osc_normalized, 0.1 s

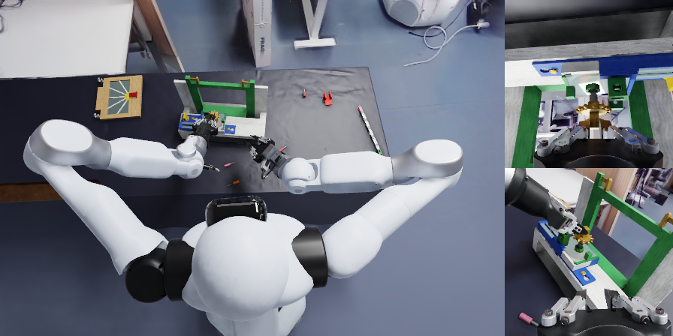R 439 -41 174, 72 43 -54, 64 -71 29, 25. L 561 90 162, 84 -22 -50, 26 97 0, 13. Camera -28 -21 1167, 34 -2 -94, -9 -100 -1

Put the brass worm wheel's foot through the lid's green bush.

[0.000, 0.000, 0.000, 0.000, 0.000, 0.000, 0.44, -0.002, 0.003, -0.008, 0.000, 0.000, 0.000, 1.00]
